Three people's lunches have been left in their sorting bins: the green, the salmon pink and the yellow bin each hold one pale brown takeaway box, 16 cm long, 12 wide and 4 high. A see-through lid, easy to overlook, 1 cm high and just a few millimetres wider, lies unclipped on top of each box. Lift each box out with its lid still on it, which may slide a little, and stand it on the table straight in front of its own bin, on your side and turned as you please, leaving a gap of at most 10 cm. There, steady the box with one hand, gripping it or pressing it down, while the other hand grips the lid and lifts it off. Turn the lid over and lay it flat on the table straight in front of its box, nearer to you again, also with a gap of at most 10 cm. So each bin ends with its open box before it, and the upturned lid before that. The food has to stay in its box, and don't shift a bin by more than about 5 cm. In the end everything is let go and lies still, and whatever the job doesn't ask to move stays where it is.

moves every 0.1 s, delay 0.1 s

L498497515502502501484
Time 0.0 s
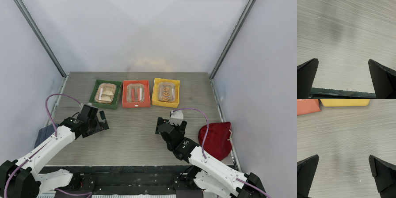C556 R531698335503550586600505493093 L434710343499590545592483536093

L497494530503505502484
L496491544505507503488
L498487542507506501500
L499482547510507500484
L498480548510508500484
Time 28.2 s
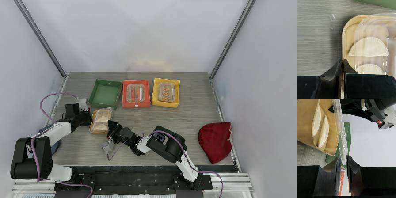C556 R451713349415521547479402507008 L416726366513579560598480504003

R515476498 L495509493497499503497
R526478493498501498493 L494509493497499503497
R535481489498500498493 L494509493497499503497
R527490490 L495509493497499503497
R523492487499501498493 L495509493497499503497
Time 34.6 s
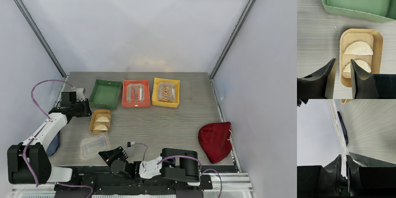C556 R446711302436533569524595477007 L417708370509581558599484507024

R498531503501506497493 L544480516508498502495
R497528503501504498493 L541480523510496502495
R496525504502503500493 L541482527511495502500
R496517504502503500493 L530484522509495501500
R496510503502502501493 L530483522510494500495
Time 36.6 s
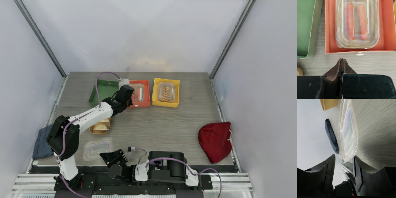C556 R446723302442537572525593473031 L474701392500564577599492507000

R497508502500500496500 L518487521506497501500
R501506497500500497500 L508487524504497500500
R505505493500500497500 L503486526504497500500
R507497490500500497500 L499488526502498501500
R510490489501500496500 L496491526
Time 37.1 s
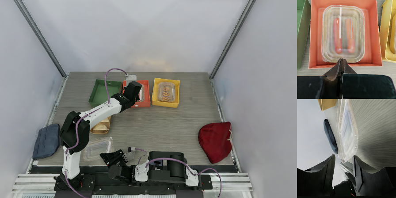C556 R446723301442538572525593472031 L481700399500560580599490508000

R509473494502501497500 L497492517
R507463500502502497500 L498493508
R506464503502502497500 L500493500
R505478504502502495500 L501492499
R502484503502501495500 L502491500
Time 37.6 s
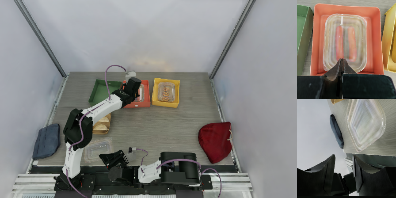C556 R448712298440537571524593472031 L480700405497560580599491511000

R501487503502501494500 L502491500
R501484503502501495500 L502490500
R499481503502501497500 L502490500
R499481503 L502490500
R499486503502501498500 L502490501
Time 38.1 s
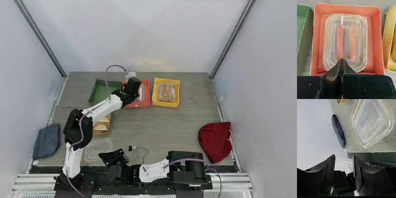C556 R448707298441539571527592472031 L480700405497560580599491511000

R500488503502501497500 L502490501
R499486503502501498500 L502491501
R499484503 L501494500
R498485503 L501495499
R498489503 L501495499
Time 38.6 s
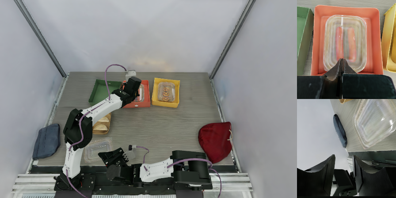C556 R448704298442539571527592472031 L480699405497560580599491510000

R498493503 L501495499
R499494503 L501495499
R499494503 L501495499
R498494503 L501495500
R498493503 L502494500
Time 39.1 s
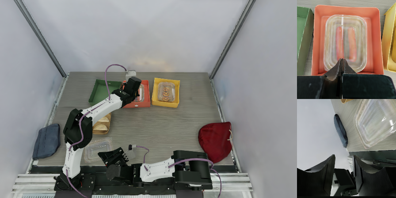C556 R448704298442539571528592472031 L480699405497560580599492510000

R498493503 L502494500
R498493503 L502495500
R498493503 L502496500
R498493503 L501496500
R498494503 L502496500
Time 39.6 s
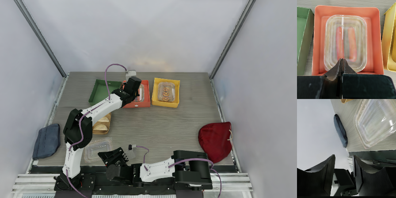C556 R448703298442540571528592472031 L480699405497560580599492509000

R500496503 L502496500
R501498502 L502496500
R501499502 L502496500
L502496500
L502496500
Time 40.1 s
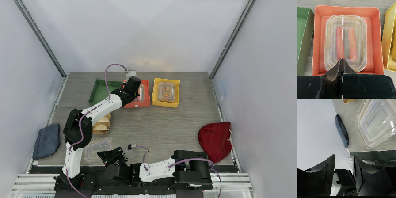C556 R448702298442539572527592472031 L480699405497560580599492509000

L502496500
L502496500
L501497500
L501498499
hold
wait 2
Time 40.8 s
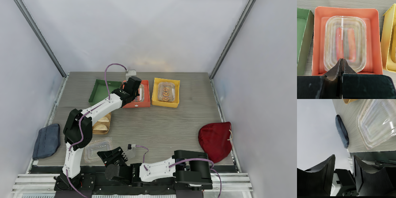C556 R448702298442539572528592473031 L480698406497560580599492509000

hold
L490507507498500498500
L479514514496500496500
L477515515496500496500
L468521520494499495500
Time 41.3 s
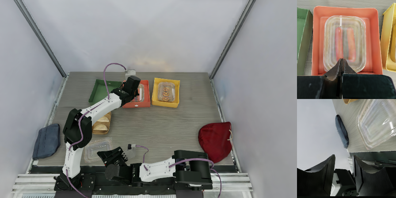C556 R448702298442539572528592473031 L479699407499561579599490509000

L468528521493499495500
L477528516493501496500
L479533516493501496500
L482532515493501496500
L487525513495501496500
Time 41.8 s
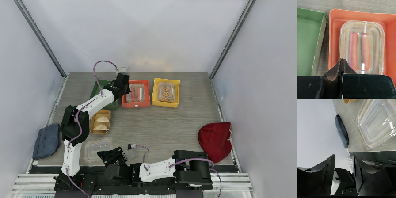C556 R448702298442539572528592473031 L467706413501567575598486512000

L489524513495501497500
L493523511496501498500
L496522509496501499500
L496520506497500500500
L495520504497500500500
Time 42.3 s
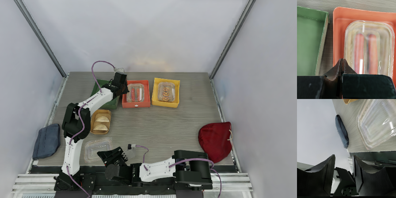C556 R448702298442539572528592473031 L465712417503570571598484512000

L495517504
L495517504498499501500
L495519505497499501500
L495520505497499501500
L495519505
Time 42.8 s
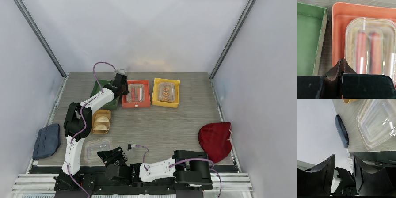C556 R448702298442539572528592473031 L465716417504572570598484511000

L494515503
L494512503
L494510503
L494510504
L494510504
L494510503
L494510503
L494509504
L494509504
L494509504
L494509504
L494509504
L494508503
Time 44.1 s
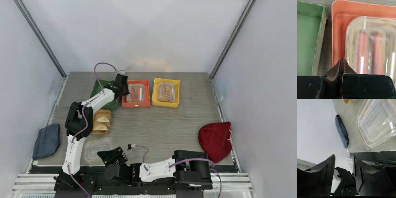C556 R448702298442539572528592473031 L465719417503573568598485512000

L497505502
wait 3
L504499500
L507499498501501500500
L509499497
L511499496500502500500
L513499496
L514499495501503500500
L513499495
L512500494500503500514
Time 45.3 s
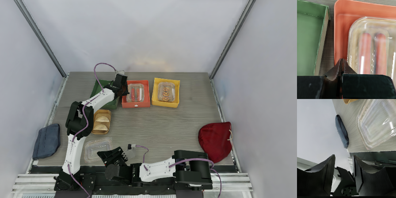C556 R448702298442539572528592473031 L464720418503573568598485512000

L510501495500502500508
L508500496500502500507
L508500496
L508501496
L508500496
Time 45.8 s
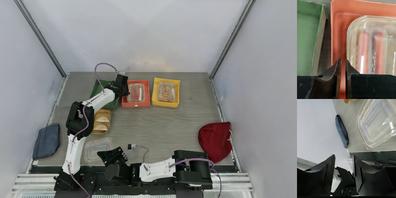C556 R448702298442539572528592473031 L465720418503573568598485511007

L508500496
L508501496500501500506
L508500496500501500506
L508500496
L508500496
L508500496
L507500496
L507501496500501500506
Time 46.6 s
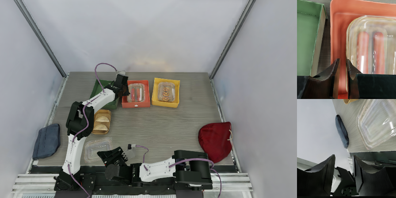C556 R448702298442539572528592473031 L466720417503573568598485511012

L504500497500501500506
L501500499500500500505
hold
hold
hold
